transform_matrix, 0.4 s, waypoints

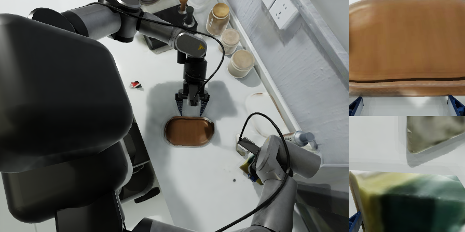R 471 -282 43, 5 -13 -99, 91 42 -1, 86. L 322 18 14, -30 -68 -67, -92 40 0, 77. Camera 174 -158 825, 9 23 -97, 93 -37 0
right matrix: -0.413 0.909 0.053 0.471 0.900 0.416 -0.130 -0.282 -0.140 -0.006 -0.990 0.043; gripper: 0.086
left matrix: -0.267 -0.916 -0.299 0.322 -0.616 0.400 -0.678 0.018 0.741 0.003 -0.672 0.014; gripper: 0.077

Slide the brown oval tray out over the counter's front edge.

right matrix: -0.523 0.849 0.068 0.499 0.841 0.528 -0.119 -0.269 -0.137 -0.005 -0.991 0.044; gripper: 0.044
left matrix: -0.327 -0.872 -0.365 0.309 -0.583 0.490 -0.649 -0.021 0.744 0.001 -0.668 0.013; gripper: 0.076
